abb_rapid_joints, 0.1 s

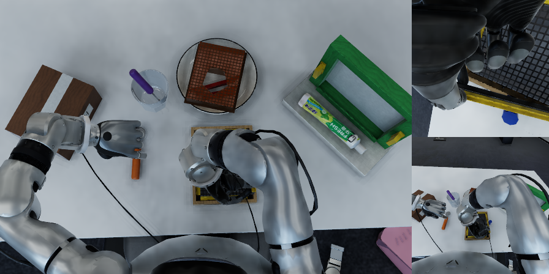R joints -102 -4 131 13 9 -45 47, 189 -92 72, 3 -96 -27, 36 -24 90, 13, tips 8 -79 134, 6 -106 134, 13 -74 87, 27 -78 83, 40 -81 75. L joints -57 67 -76 21 69 -60 37, 254 161 59, 0 1 -100, 1 -100 -1, 31, tips -5 73 134, -6 118 133, 5 79 82, 19 82 79, 34 82 75. Camera 61 -6 947, 25 1 -97, 4 -100 0
T_ROB_R: MoveAbsJ [-102.0,-4.5,130.6,13.5,8.9,-44.9,47.1], vmax, fine, tool0;
T_ROB_R: g_MoveTo 13.3;
T_ROB_R: Set_thumb [8.0,-79.2,133.7];
T_ROB_R: Set_index [5.8,-105.6,133.5];
T_ROB_R: Set_middle [13.1,-74.0,87.2];
T_ROB_R: Set_ring [26.8,-78.0,82.6];
T_ROB_R: Set_little [39.8,-80.9,74.6];
T_ROB_L: MoveAbsJ [-57.0,66.5,-75.6,20.7,68.7,-59.9,36.9], vmax, fine, tool0;
T_ROB_L: g_MoveTo 30.6;
T_ROB_L: Set_thumb [-4.7,73.5,133.9];
T_ROB_L: Set_index [-6.3,117.5,132.8];
T_ROB_L: Set_middle [5.0,78.8,82.1];
T_ROB_L: Set_ring [19.4,82.4,79.2];
T_ROB_L: Set_little [33.9,82.5,75.2];

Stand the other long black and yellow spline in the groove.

T_ROB_R: MoveAbsJ [-102.4,-4.6,131.1,13.6,8.8,-44.4,47.0], vmax, fine, tool0;
T_ROB_R: g_MoveTo 0.0;
T_ROB_R: Set_thumb [7.9,-78.7,133.9];
T_ROB_L: g_MoveTo 34.0;
T_ROB_L: Set_thumb [-4.5,74.2,133.7];
T_ROB_L: Set_index [-6.3,117.2,132.7];
